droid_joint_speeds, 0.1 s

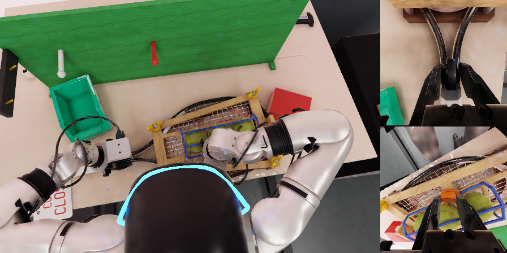R joints -91 -63 89 -50 -3 29 73, 167 -84 74, 1 -1 -100, 38 93 0, 28. L joints -53 91 -75 -22 -39 14 -39, 201 161 22, 6 -50 -86, -99 -12 0, 30. Camera 59 -4 692, 31 -4 -95, -11 -99 0

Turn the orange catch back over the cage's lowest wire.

[0.10, 0.26, -0.18, -0.22, 0.22, 1.26, -0.03, 0.78, 0.00, 0.00, 0.00, 0.00, 0.00, 0.00, 0.00, 1.00]
